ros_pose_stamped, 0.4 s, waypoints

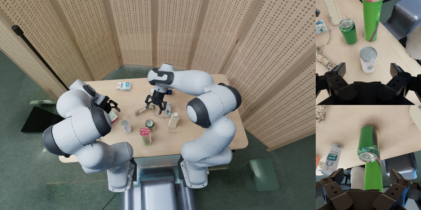R 328 15 188, -60 32 -73, -47 -88 0, 85. L 297 270 191, -33 -59 -74, -88 48 0, 85. Camera -185 6 1218, 48 -2 -88, -4 -100 0
right_pose: {position: {x: 0.3275, y: 0.0150, z: 0.1877}, orientation: {x: -0.902, y: 0.226, z: 0.356, w: 0.090}}
right_gripper: {position: 0.0849}
left_pose: {position: {x: 0.2974, y: 0.2696, z: 0.1913}, orientation: {x: 0.474, y: -0.803, z: 0.184, w: 0.312}}
left_gripper: {position: 0.0848}

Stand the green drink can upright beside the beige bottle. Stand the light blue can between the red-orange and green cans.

right_pose: {position: {x: 0.3280, y: 0.0146, z: 0.1881}, orientation: {x: -0.904, y: 0.222, z: 0.355, w: 0.091}}
right_gripper: {position: 0.0850}
left_pose: {position: {x: 0.2964, y: 0.2684, z: 0.1919}, orientation: {x: 0.474, y: -0.804, z: 0.183, w: 0.310}}
left_gripper: {position: 0.0850}
